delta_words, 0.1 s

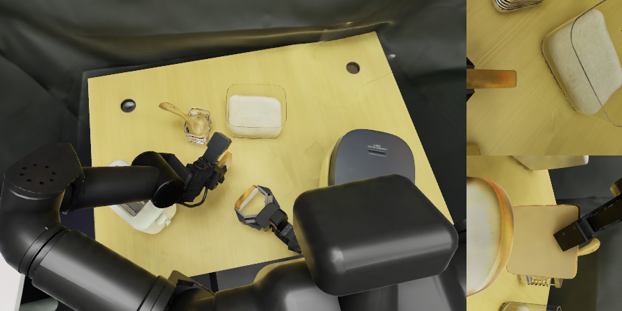R 40 990 172, -70 22 68, 69 -1 72, 94. L -44 907 250, 29 87 41, 82 0 -57, 14. Camera 1060, 0 95 30, 100 0 0

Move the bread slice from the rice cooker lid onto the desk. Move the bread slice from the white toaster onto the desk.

R left 1 down 4 tipaway 0 open 1 L right 0 tipaway 0 close 2
